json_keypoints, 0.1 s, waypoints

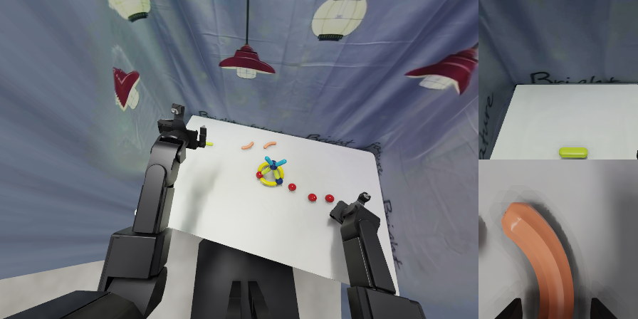R 327 -373 21, 18 -19 -97, -70 -72 1, 39. L 589 203 266, 92 -6 -38, -13 -98 -15, 99. Base. Camera 220 26 672, 50 0 -87, 0 -100 -1
{"right": {"points": [305.4, -350.2, 136.6, 347.2, -352.2, 20.3, 306.2, -394.3, 21.2]}, "left": {"points": [478.5, 210.4, 312.1, 581.5, 144.6, 257.3, 596.9, 261.2, 275.5]}, "base": [0.0, 0.0, 0.000]}

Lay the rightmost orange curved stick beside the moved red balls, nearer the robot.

{"right": {"points": [311.5, -349.0, 136.6, 354.9, -351.4, 20.8, 312.8, -394.3, 21.5]}, "left": {"points": [478.5, 209.2, 312.2, 582.0, 144.7, 256.8, 596.6, 261.2, 276.1]}, "base": [-0.2, 0.0, 0.001]}
